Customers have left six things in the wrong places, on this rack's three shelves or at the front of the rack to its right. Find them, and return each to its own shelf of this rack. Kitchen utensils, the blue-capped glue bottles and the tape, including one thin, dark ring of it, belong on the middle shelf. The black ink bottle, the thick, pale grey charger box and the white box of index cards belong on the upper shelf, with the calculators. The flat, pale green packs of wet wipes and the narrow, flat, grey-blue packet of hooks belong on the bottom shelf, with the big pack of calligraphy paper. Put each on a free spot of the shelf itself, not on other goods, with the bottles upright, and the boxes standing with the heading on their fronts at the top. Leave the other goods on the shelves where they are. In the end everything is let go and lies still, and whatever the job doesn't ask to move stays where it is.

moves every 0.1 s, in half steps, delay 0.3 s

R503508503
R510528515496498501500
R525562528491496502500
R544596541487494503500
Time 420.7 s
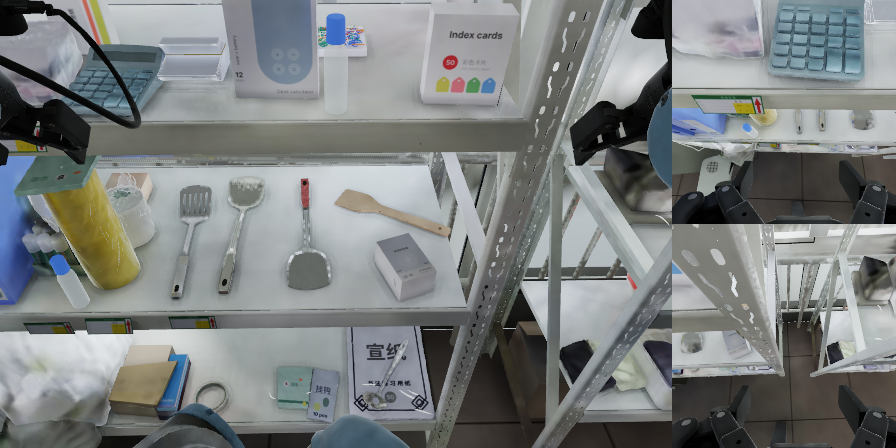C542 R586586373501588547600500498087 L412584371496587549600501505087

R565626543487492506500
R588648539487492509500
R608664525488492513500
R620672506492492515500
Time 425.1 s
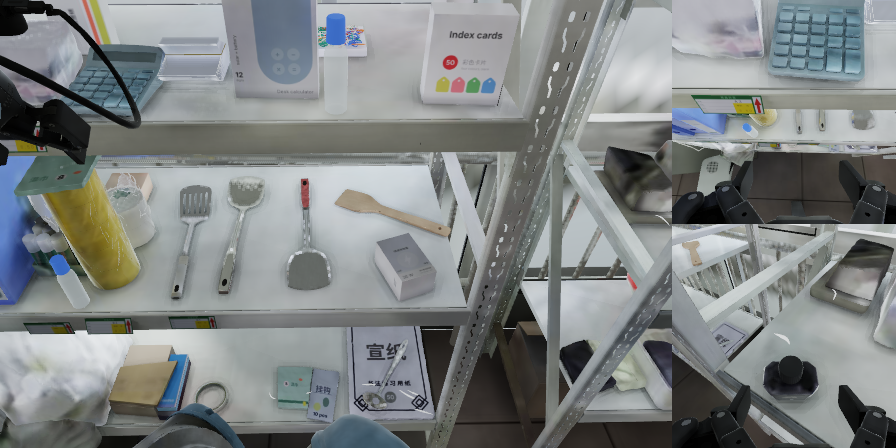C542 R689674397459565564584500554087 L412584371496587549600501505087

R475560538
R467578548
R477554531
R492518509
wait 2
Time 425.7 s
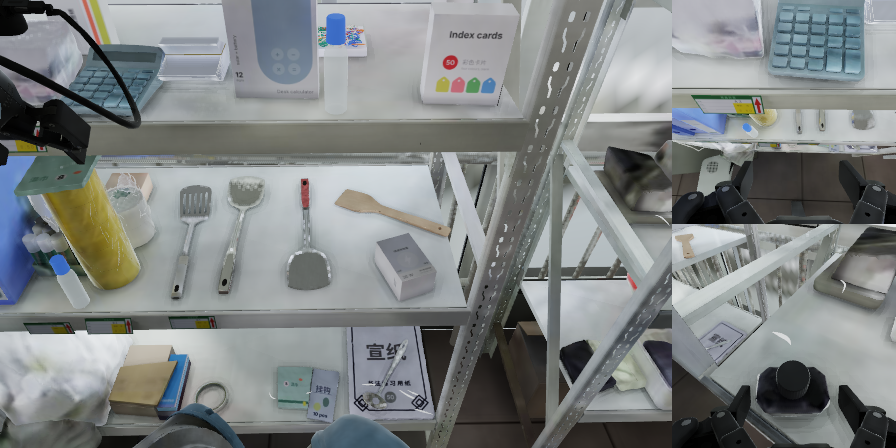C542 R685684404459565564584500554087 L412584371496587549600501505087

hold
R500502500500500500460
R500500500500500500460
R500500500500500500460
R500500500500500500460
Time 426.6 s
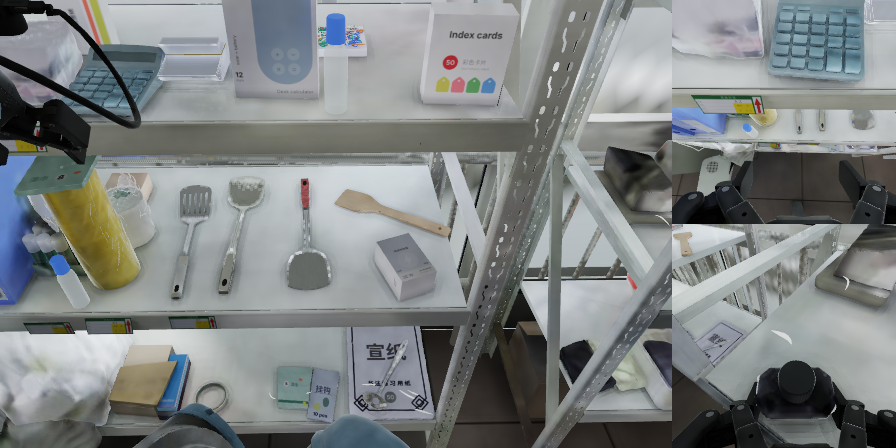C542 R685684404459565564584500554066 L412584371496587549600501505087

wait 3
R496482493
R491462487
R478438469503502500490
R471426459
R459414442503504500490
R455404438
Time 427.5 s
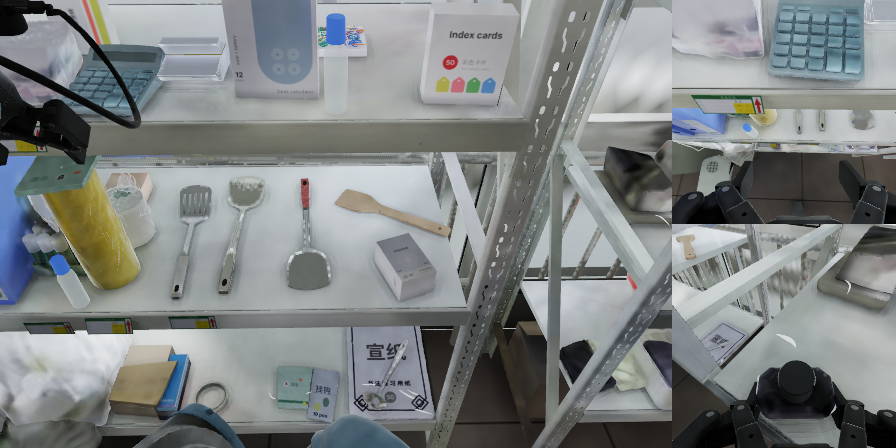C542 R683680402458565564584501554066 L412584371496587549600501505087

R450398432501504499490
R450396432504504499490
R450396429504506499490
R450398429
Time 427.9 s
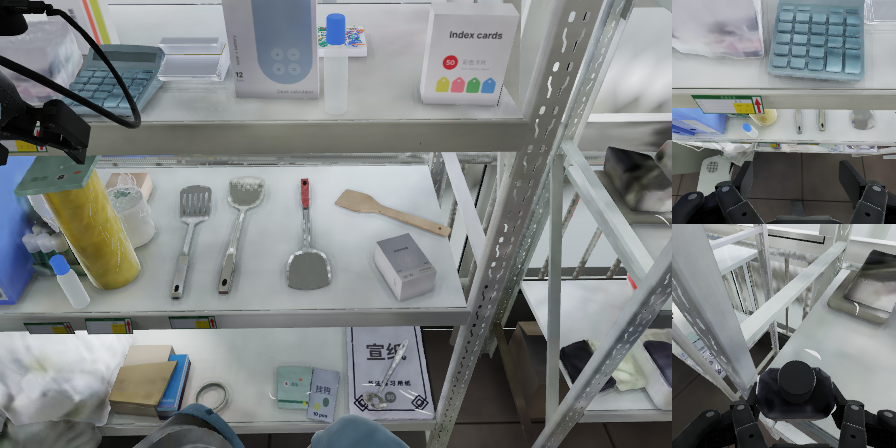C542 R675664391459564565585500552066 L412584371496587549600501505087

R449398430
R449398430501504499490
R449398430
R452400431503506500490
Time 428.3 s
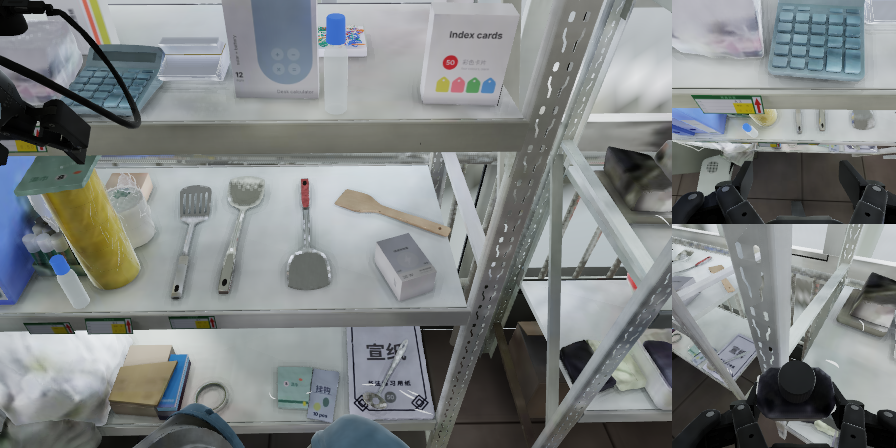C542 R665647378461563567586500550066 L412584371496587549600501505087

R454408436
R459418442503504500490
R475450466
R490478485
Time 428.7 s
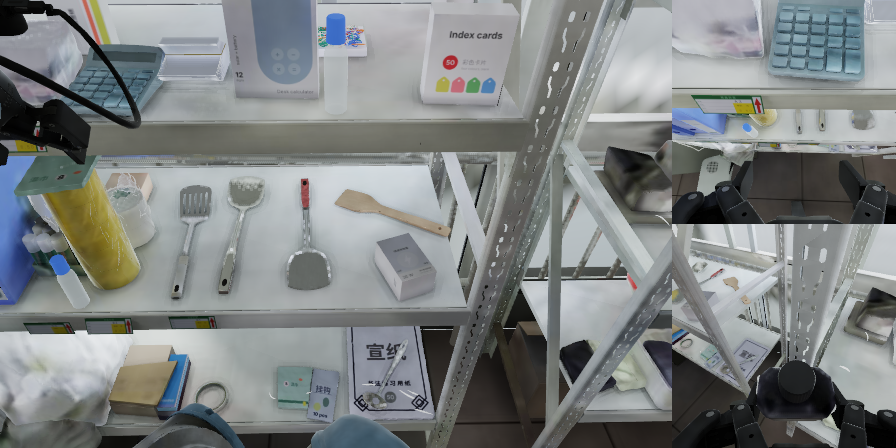C542 R656629366463562569588499548066 L412584371496587549600501505087

hold
hold
hold
R494496505
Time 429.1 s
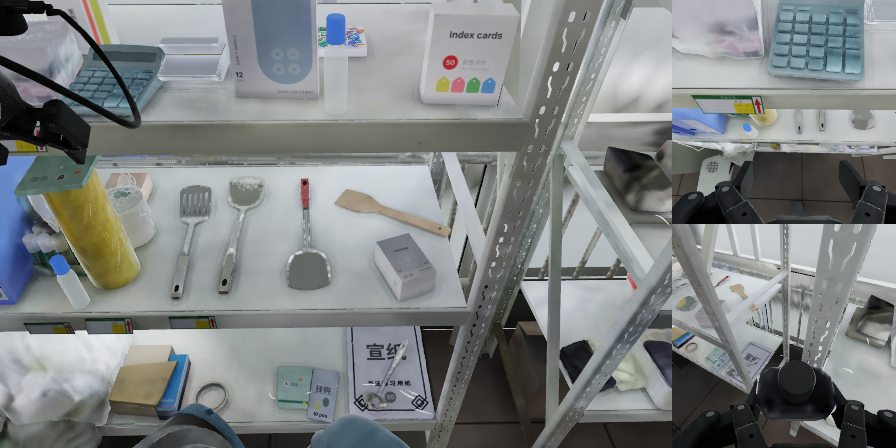C542 R653623362464562570588499547066 L412584371496587549600501505087

R478490514497498497490
R452480530493496498490
R424470544489492497490
R399464552487492498490
R378456555488492495490
R361450551488494495490
R346442546489494494490
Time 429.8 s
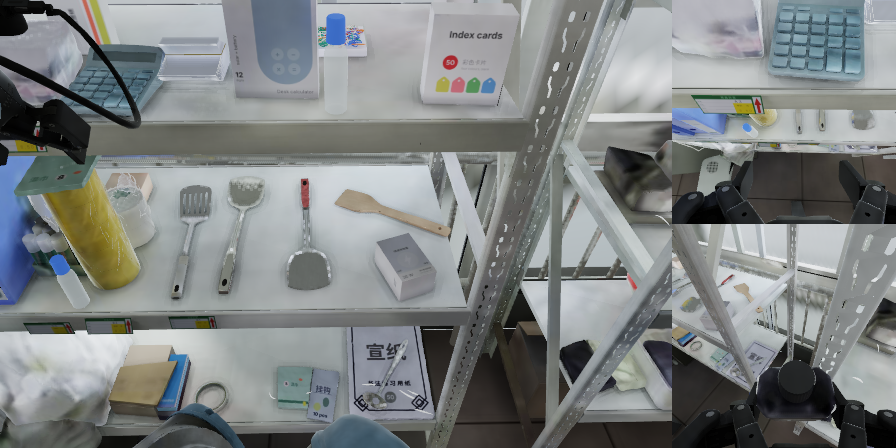C542 R642619369462566565586500550066 L412584371496587549600501505087

R336440536492494494490
R331436524495496494490
R332434510
R336430496501500499490
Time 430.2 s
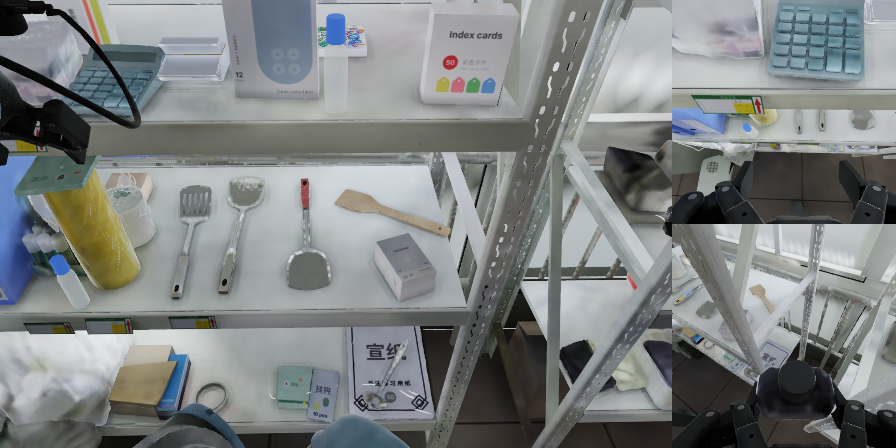C542 R615610377462572558585501553066 L412584371496587549600501505087

R344432484505502503490
R356432473509502508490
R369436464511502512490
R385438458510502515490
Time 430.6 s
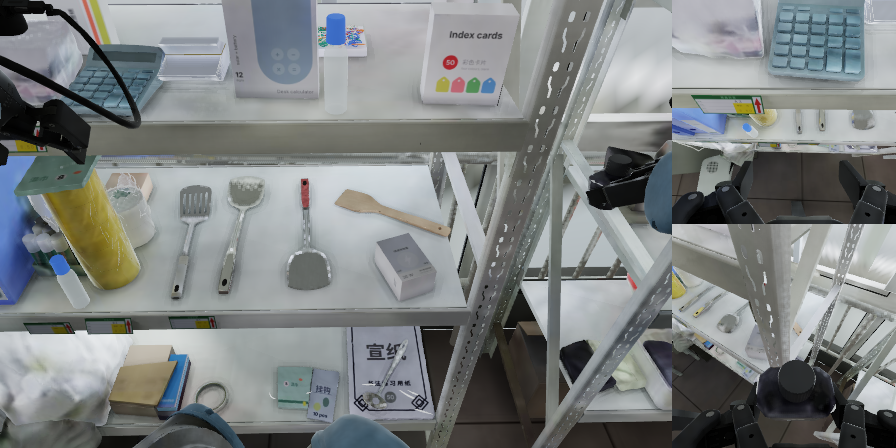C542 R585598378463573558584500554066 L412584371496587549600501505087

R402444453510502518490
R419448454509502519490
R436456458509500519490
R451464466505500517490
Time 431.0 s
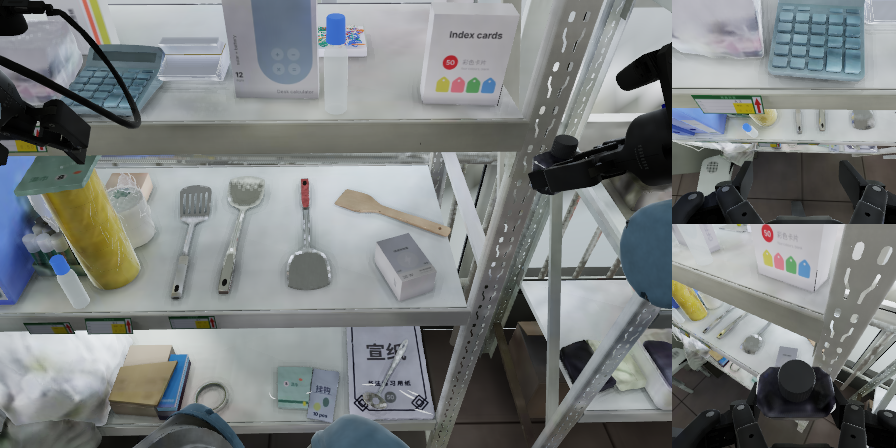C542 R564587371458566563585504553066 L412584371496587549600501505087

R466474474503500513490
R480482483502500509490
R491492492
hold
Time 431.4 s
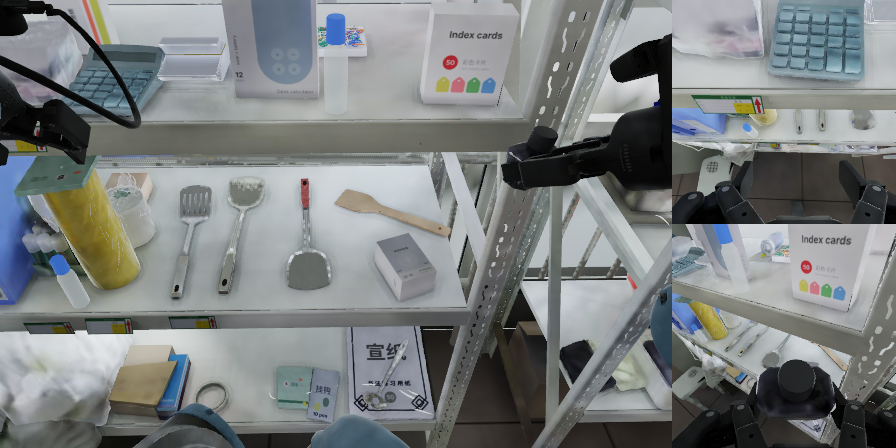C542 R554580364451558565584512553066 L412584371496587549600501505087

hold
hold
hold
R494498505497500500490
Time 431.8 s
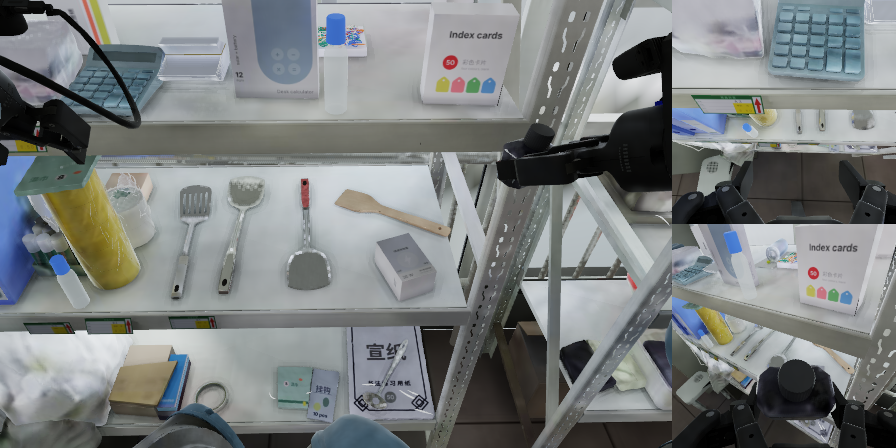C542 R552579363450557565584513553066 L412584371496587549600501505087

R475492523493500498490
R442484546488500495490
R401476567485500492490
R362474577482502489490
R324474576484502485490
R291476566487502482490
R267480545491500481490
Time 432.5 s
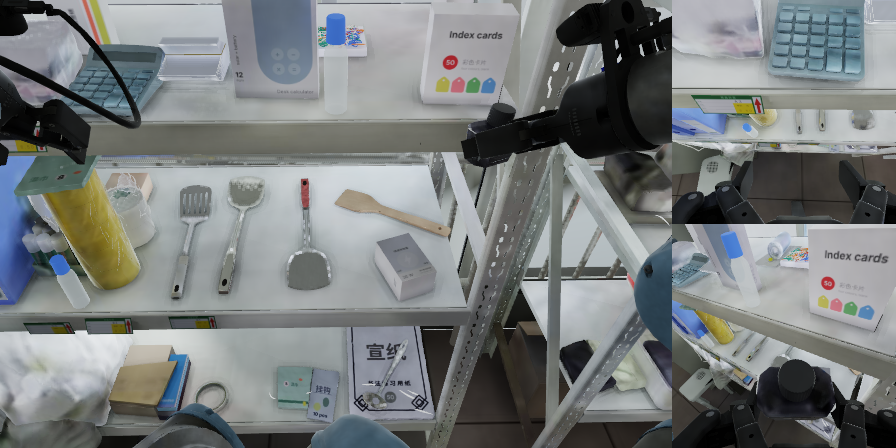C542 R537576374453565560585514552066 L412584371496587549600501505087

R257482518497500484490
R262488492502498485490
R288492472505498488490
R331496466506498492490
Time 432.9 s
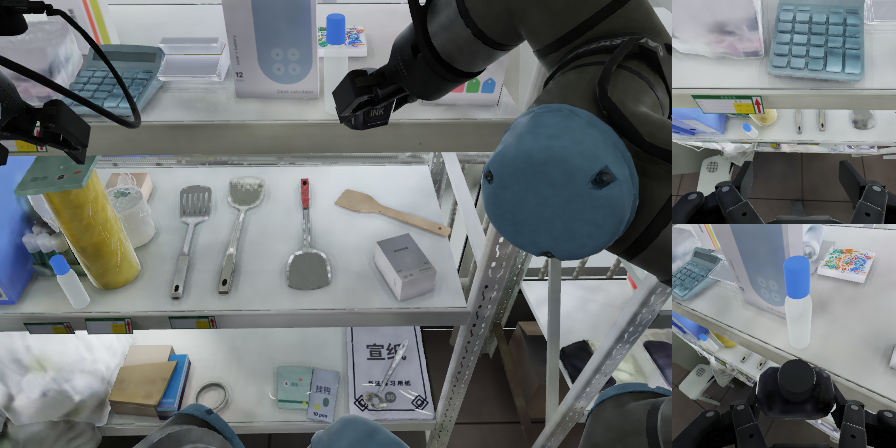C542 R498572383461573556586508550066 L412584371496587549600501505087

R393498473504500496490
R453498486
R489498497
hold
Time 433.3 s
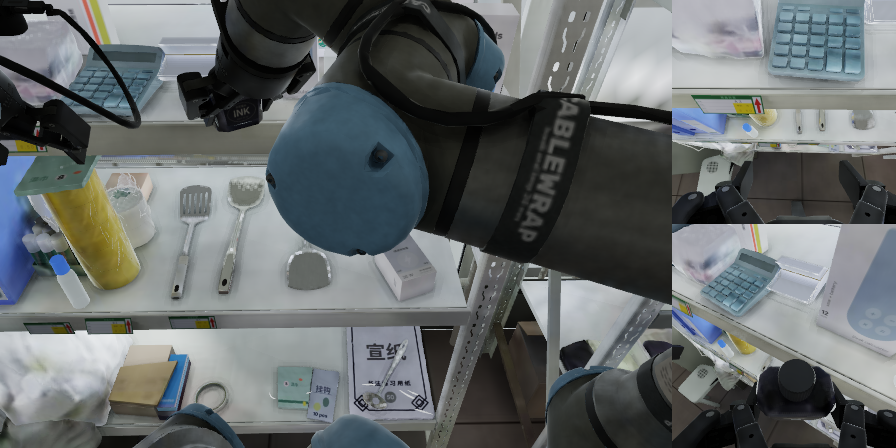C542 R465571378465573558586501551066 L412584371496587549600501505087

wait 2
R489500518503504500490
R465504563507518502490
R439514618512536505490
R427526653517546507490
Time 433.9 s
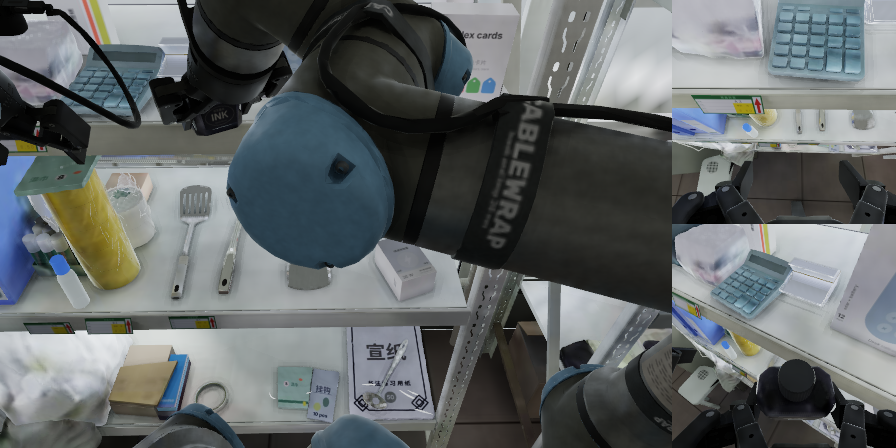C542 R464571378465573559586500551066 L412584371496587549600501505087

R435536649517544507490
R455532609512532505490
R480518553505516503490
R495504515
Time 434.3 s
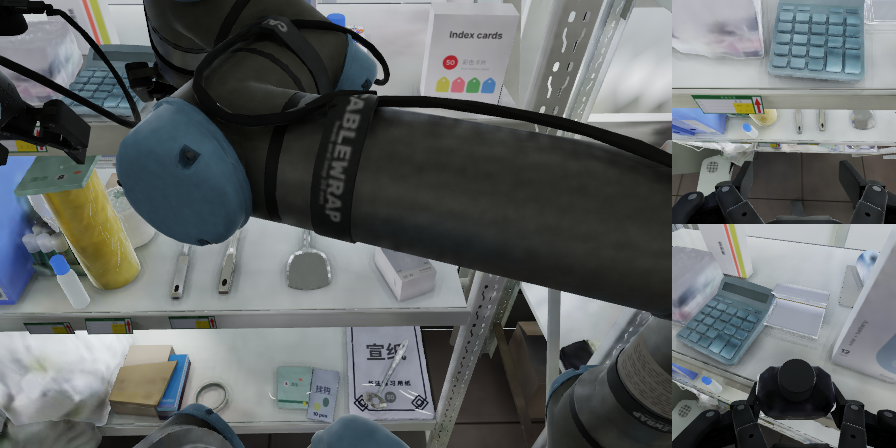C542 R452575401478566572596500529066 L412584371496587549600501505087

hold
hold
hold
hold
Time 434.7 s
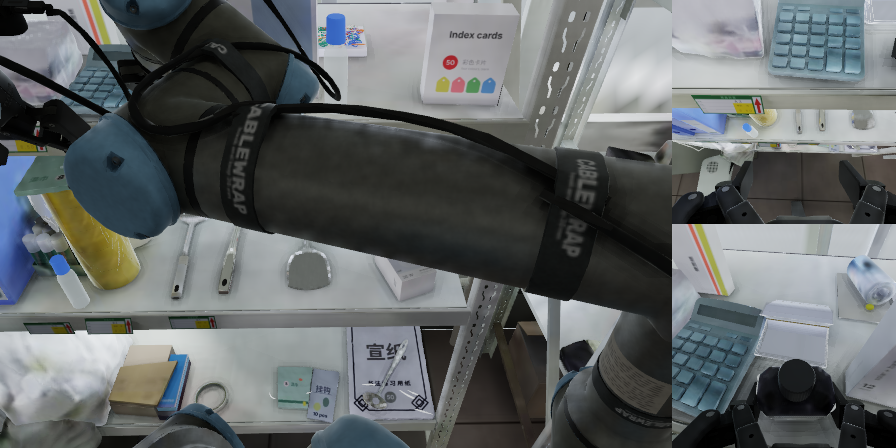C542 R450577407483564575597500522066 L412584371496587549600501505087

R500502500
R500504500
R500506500
R500508500
R500508500
R500508500
R500508500
R500510500
R500510500
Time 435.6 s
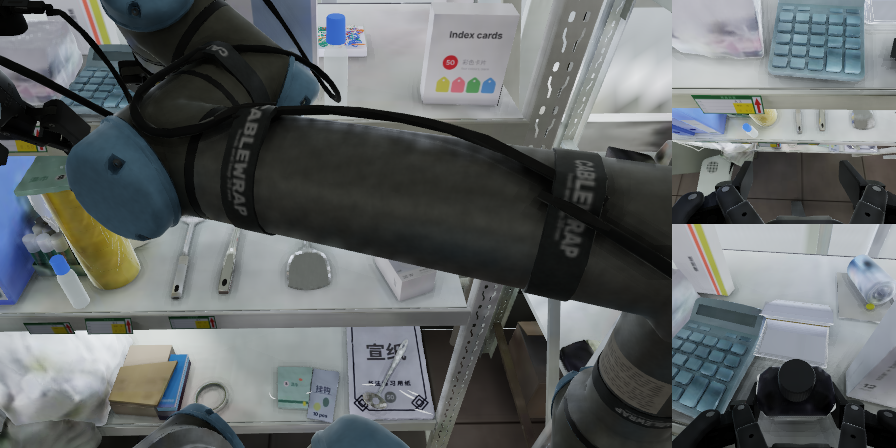C542 R449578407483564575597501522066 L412584371496587549600501505087

R501508499
R501508499
R501508499
R500506500
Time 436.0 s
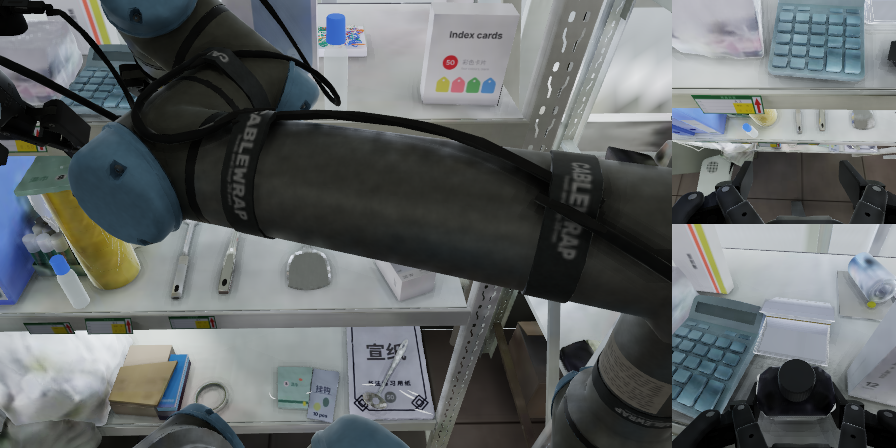C542 R449579407483564575597500522066 L412584371496587549600501505087

R500506500
R500500500
hold
hold
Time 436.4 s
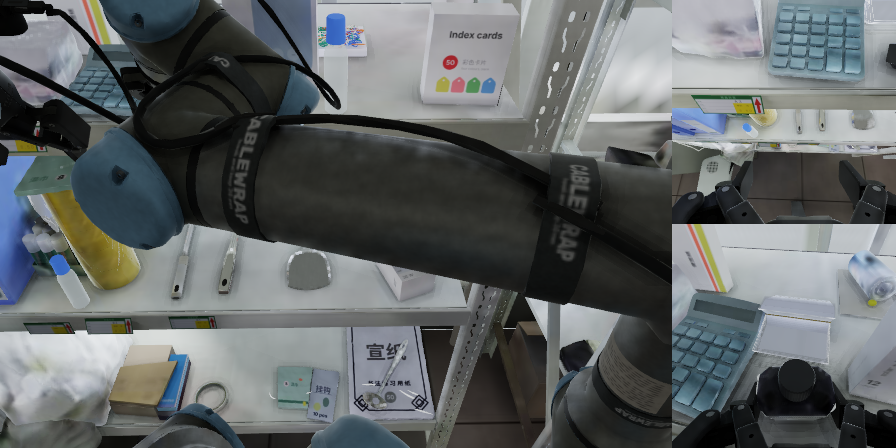C542 R449580407482564575597501522066 L412584371496587549600501505087

hold
hold
R500500500500500500522
R500500500500500500522
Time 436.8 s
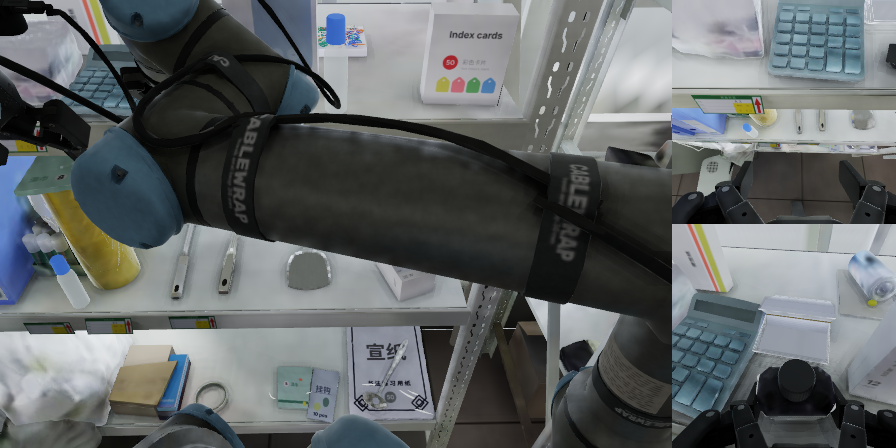C542 R449580407483564575597500522066 L412584371496587549600501505087

R500498500500500500522
R500498500500500500516
R500498500500500500505
hold
